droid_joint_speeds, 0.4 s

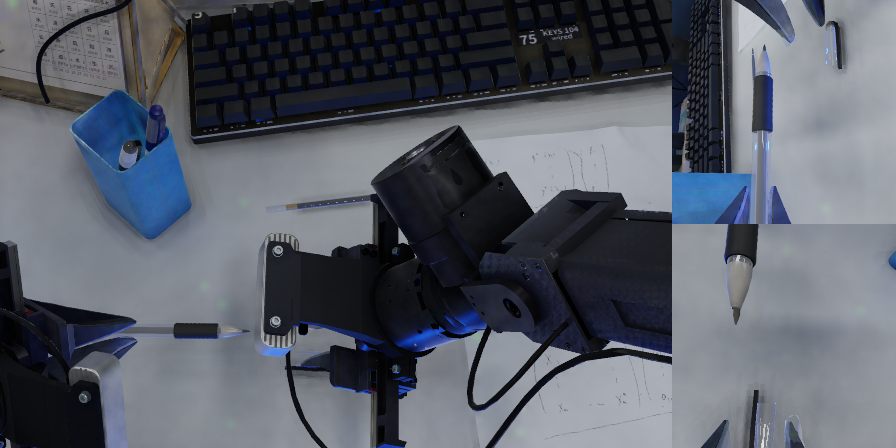R joints 40 110 66 -9 -24 -43, 299 53 52, 11 66 -74, 99 -2 13, 27. L joints -3 69 21 8 39 93, 286 187 96, 56 -67 -49, -63 3 -78, 10. Camera -5 0 715, 52 5 -85, 1 -100 -6

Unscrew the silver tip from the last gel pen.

[-0.01, 0.00, 0.18, -0.18, -0.22, 0.18, 0.75, 0.00, 0.00, 0.00, 0.00, 0.00, 0.00, 1.00]
